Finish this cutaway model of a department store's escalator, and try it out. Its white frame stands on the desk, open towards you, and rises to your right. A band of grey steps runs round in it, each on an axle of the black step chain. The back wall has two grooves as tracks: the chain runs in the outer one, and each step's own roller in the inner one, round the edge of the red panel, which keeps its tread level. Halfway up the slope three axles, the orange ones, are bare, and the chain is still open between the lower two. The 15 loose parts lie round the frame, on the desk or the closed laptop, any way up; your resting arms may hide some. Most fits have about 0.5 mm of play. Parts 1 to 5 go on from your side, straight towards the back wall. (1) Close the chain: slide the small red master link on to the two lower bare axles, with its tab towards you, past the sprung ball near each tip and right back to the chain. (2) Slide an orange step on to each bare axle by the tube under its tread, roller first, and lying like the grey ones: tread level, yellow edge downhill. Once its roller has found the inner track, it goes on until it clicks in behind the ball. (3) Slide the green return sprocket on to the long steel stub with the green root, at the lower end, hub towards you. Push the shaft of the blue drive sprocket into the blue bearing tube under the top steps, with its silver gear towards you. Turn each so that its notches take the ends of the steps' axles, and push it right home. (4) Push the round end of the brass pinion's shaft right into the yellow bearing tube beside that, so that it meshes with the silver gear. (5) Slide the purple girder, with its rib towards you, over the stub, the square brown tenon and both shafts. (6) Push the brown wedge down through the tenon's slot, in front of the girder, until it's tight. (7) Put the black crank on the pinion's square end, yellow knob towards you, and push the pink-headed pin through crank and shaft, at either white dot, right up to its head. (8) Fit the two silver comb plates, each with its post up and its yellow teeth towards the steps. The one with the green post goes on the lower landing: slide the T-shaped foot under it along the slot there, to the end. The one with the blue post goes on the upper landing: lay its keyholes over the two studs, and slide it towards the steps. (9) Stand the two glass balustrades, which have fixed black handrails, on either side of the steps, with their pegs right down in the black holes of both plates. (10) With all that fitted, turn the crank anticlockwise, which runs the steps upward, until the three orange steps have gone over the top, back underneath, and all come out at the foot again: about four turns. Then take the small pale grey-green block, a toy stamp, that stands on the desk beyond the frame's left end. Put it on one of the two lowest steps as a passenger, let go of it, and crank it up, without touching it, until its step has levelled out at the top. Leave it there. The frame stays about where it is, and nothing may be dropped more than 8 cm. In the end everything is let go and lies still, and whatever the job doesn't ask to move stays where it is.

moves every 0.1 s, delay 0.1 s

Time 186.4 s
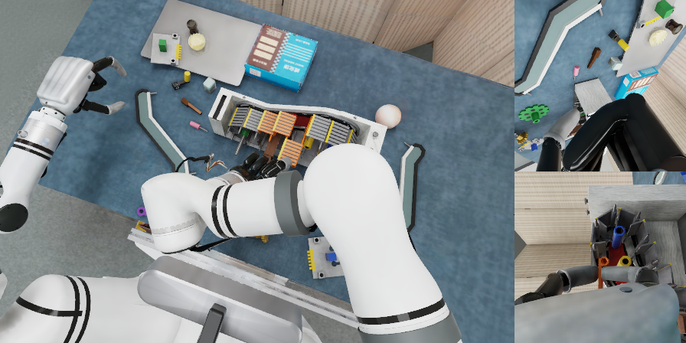C575 R518646294585499552500600501001e523568263 L428641332568569524514455588052e373577247

R502501503
R501500502
hold
hold
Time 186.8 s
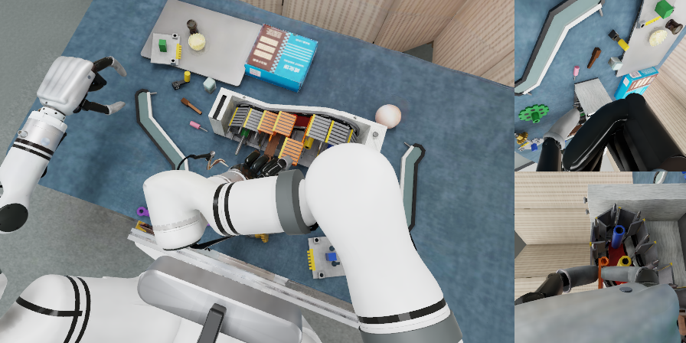C575 R518646295585499552500600501001e523568263 L428641332568569524514455588052e373577247

hold
R501500502
R502500503
R502499504
R502498504
R501498502
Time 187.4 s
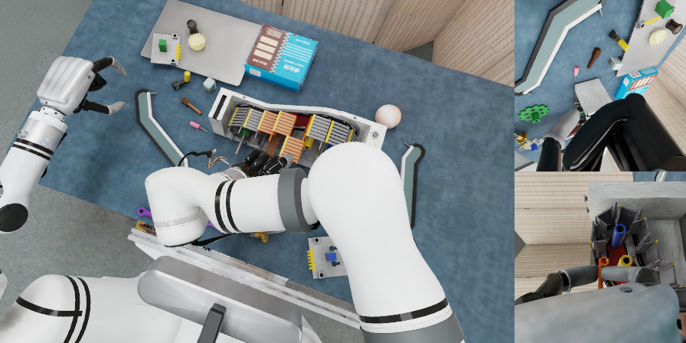C575 R518645296585499552500600501001e523568263 L428641332568569524514455588052e373577247

R501499502
R501499502
R500499501
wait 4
R501500502
R502502503
R502502505
R502501505
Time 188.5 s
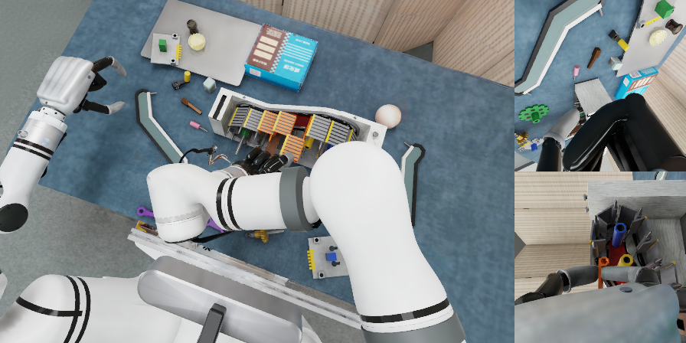C575 R519645297586499552500600501001e524568263 L428641332568569524514455588052e373577247

R502501503
R500500500
hold
R500500499
hold
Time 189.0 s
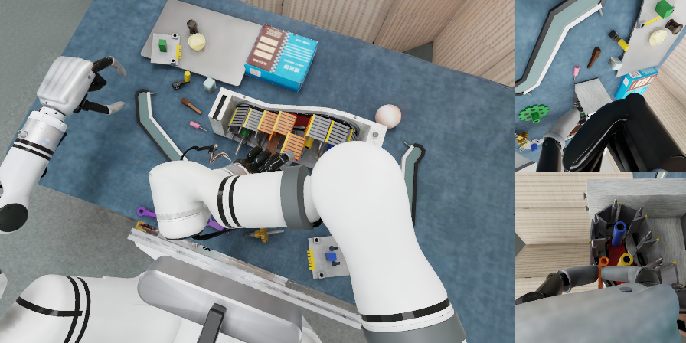C575 R519646297586499552500600501001e524568263 L428641332568569524514455588052e373577247

hold
R500501501
R501501502
hold
hold
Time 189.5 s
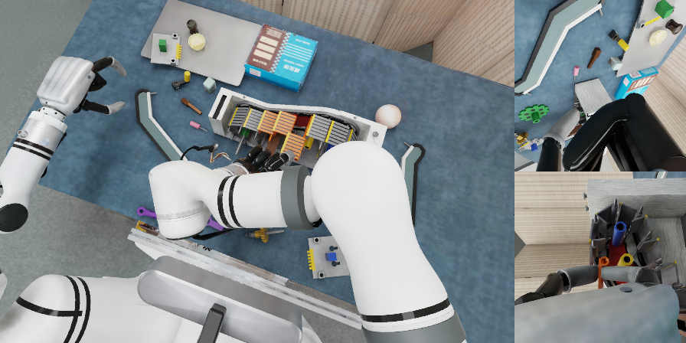C575 R519646297586499552500600501001e524568263 L428641332568569524514455588052e373577247

hold
hold
R499500499
R499500497
R499500498
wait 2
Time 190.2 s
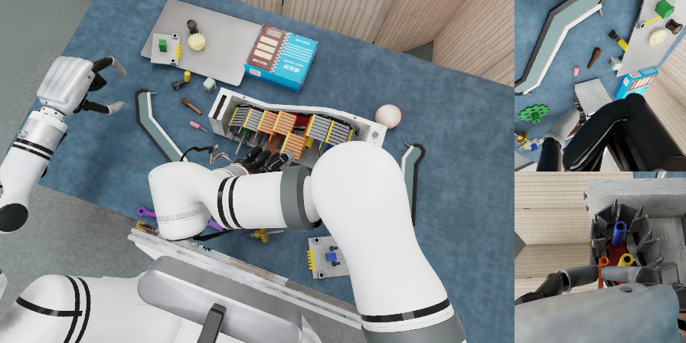C575 R519645297585499552501600501001e524568263 L428641332568569524514455588052e373577247

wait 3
R500500500
R501500501
R501500502
R501500503
R502497504
R502494504502501499500
R502492505503501498500
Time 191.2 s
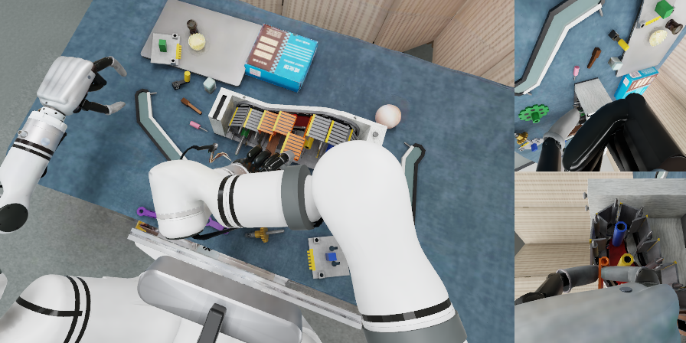C575 R519645297586500552500600501001e524568263 L428641332568569524514455588052e373577247

R500500500500500500500
R500500500
hold
R501499502
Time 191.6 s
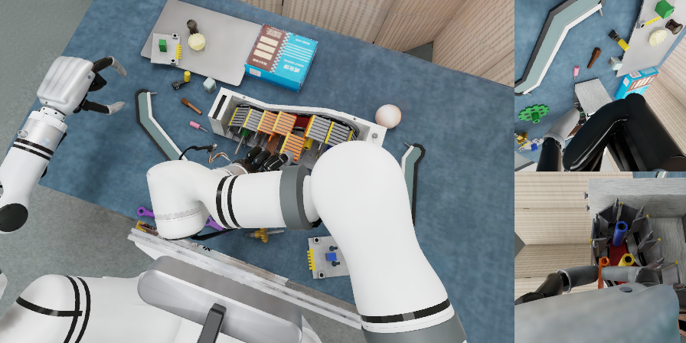C575 R519645297586500552500600500001e524567263 L428641332568569524514455588052e373577247

R501499502
R501499502
R502499503
R502499504
R500500500
R500500500
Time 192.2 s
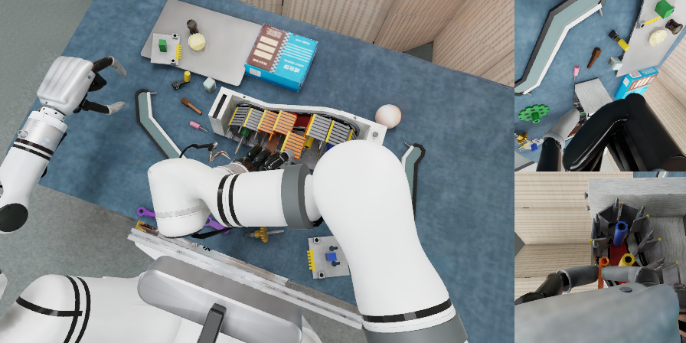C575 R519645297586500551500600501001e524567263 L428641332568569524514455588052e373577247

hold
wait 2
R501500502
R501500503
R501500502
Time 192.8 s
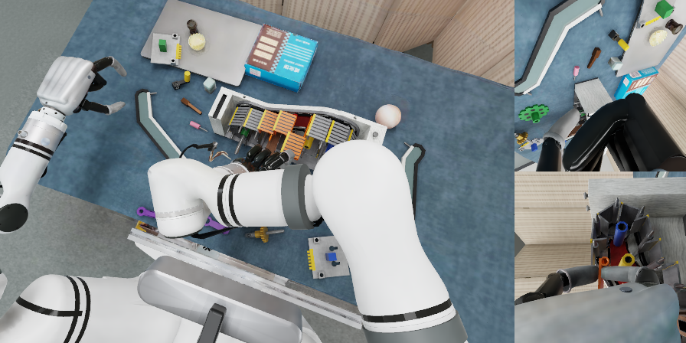C575 R519645298586499552500600500001e524567263 L428641332568569524514455588052e373577247

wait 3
R499500499
R498500496
R498502495
R499504496
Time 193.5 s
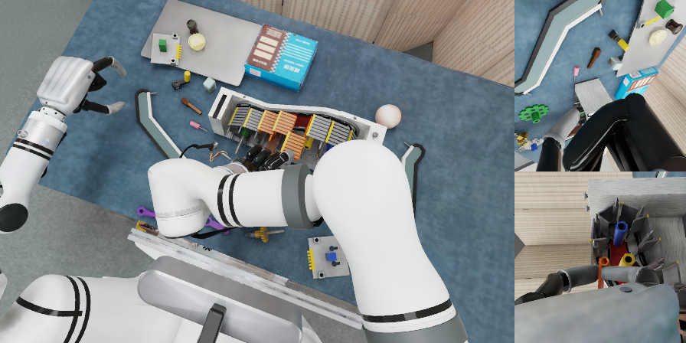C575 R519645297586500551500600501001e524567263 L428641332568569524514455588053e373577247

R499503497
R499502498
R499502498
R499501498
R499501498
R499502498
R499501498
R499501498
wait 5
R501501500
R501501501
R501501502
R502501503
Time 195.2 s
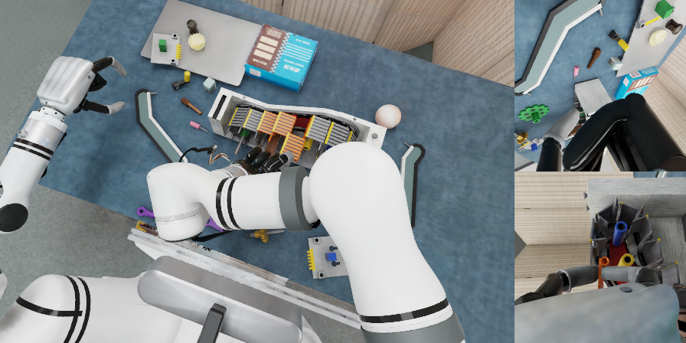C575 R519645297586499552501600501001e524568263 L428641332568569524514455588053e373577247

R500500500
hold
hold
hold
R501500501
R501500502
R501500502
R501500502
R501500502
R501500502
R501500502
R501500502
R501500502
R501500502
R500499501
R500499500
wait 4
R500499501
R501499502
R501499503
R502500504
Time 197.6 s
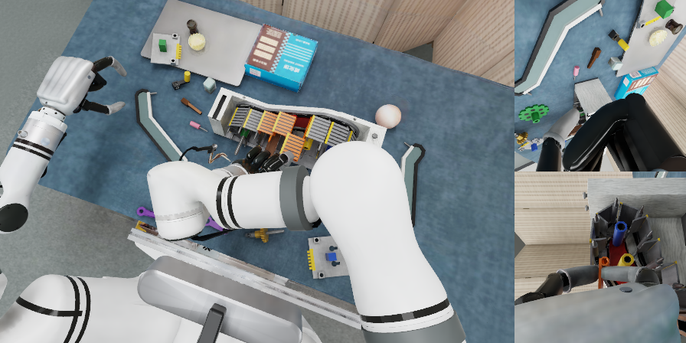C575 R519645297586500552500600500001e524568263 L428641332568569524514455588053e373577247

R502499505
R500500500
R500500500
hold
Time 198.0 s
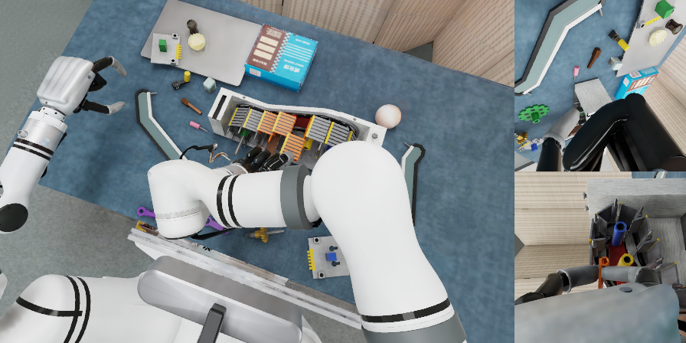C575 R519645297586500551500600501001e524568263 L428641332568569524514455588053e373577247

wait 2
R501500502
R501500503
R501499503
R501499503
R501500502
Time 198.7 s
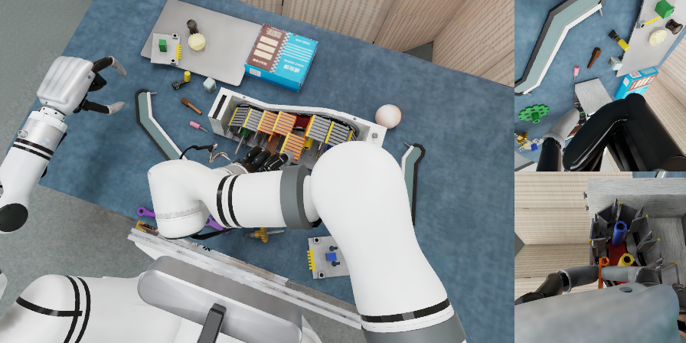C575 R519645297586500552500600500001e524568263 L428641332568569524514455588053e373577247

R501500502
R501500502
R501500502
R501500502
R501499502
R500499500
R499500498500500500500
R500501499
R500502500500499499500
hold
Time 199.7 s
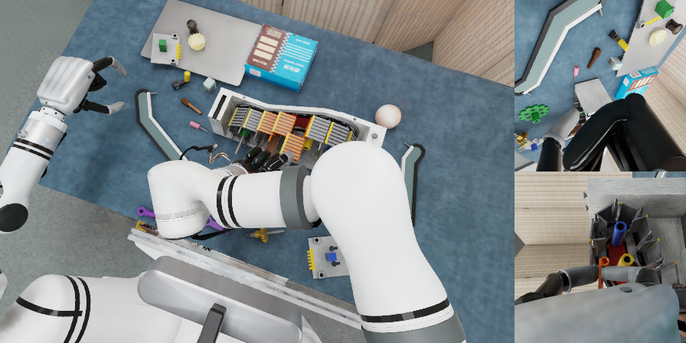C575 R519646297585499552501600501001e524568263 L428641332568569524514455588053e373577247

hold
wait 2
R501501501
R501501502
R500500500
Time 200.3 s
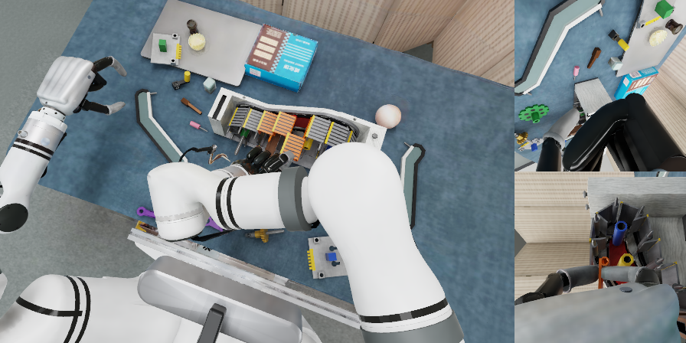C575 R519646297585498553501600501001e524568263 L428641332568569524514455588053e373577247

hold
R500499500
R499499499
hold
R500499500
R500499501
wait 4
R501500502
R501500503
R501500504
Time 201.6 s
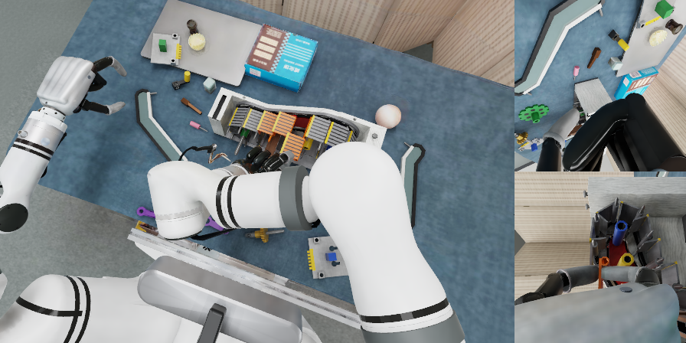C575 R519646297585499552501600500001e524568263 L428641332568569524514455588053e373577247

R500500500
R500500500
hold
hold
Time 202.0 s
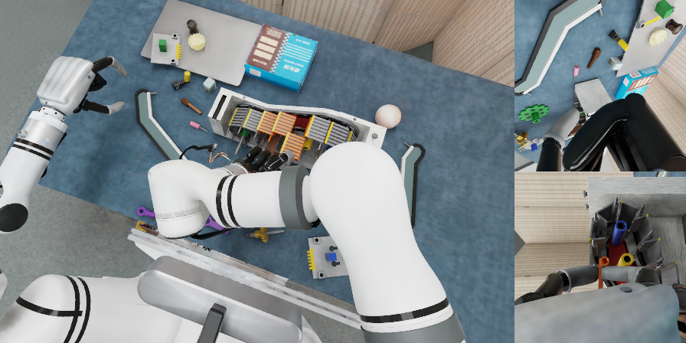C575 R519646297585499552501600500001e524568263 L428641332568569524514455588053e373577247

R501500502
R501500503
R501500503
R501500502
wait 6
R500500499
R499500497
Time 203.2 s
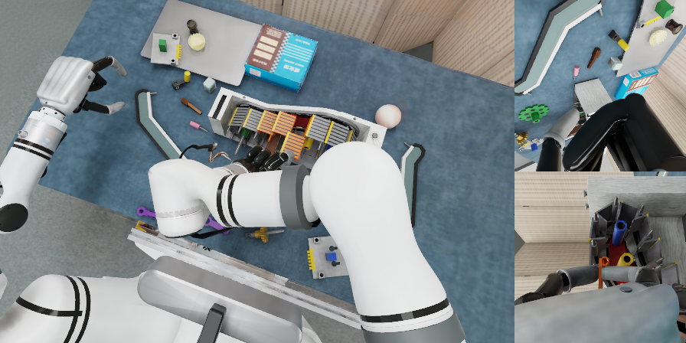C575 R519646297585499552501600500001e524568263 L428641332568569524514455588053e373577247

R499498498
R500497498
R500498498
R500500500
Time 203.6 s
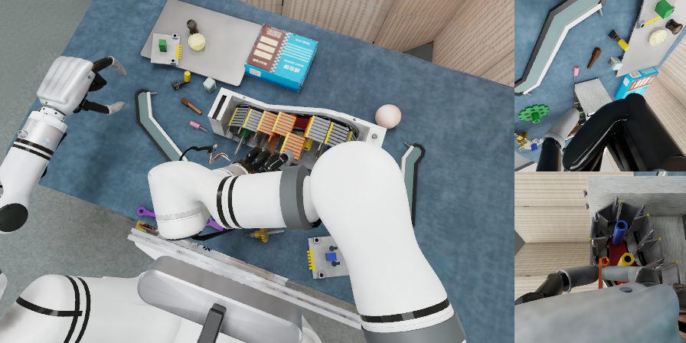C575 R519645297585499552501600500001e524568263 L428641332568569524514455588053e373577247

hold
hold
hold
R500500501
R501500502
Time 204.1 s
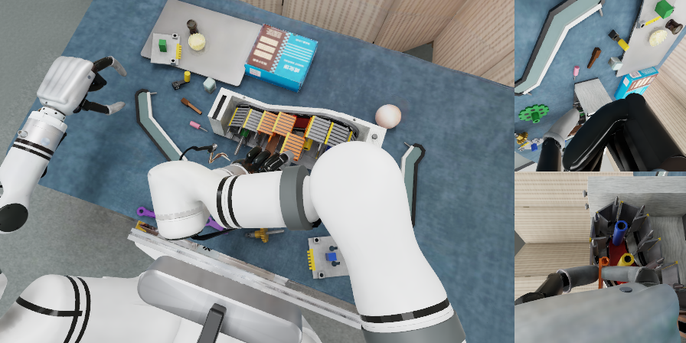C575 R519645297585499552501600500001e524568263 L428641332568569524514455588053e373577247

R501499503
R501499504
R502499504500500501500
R502500504499501501500
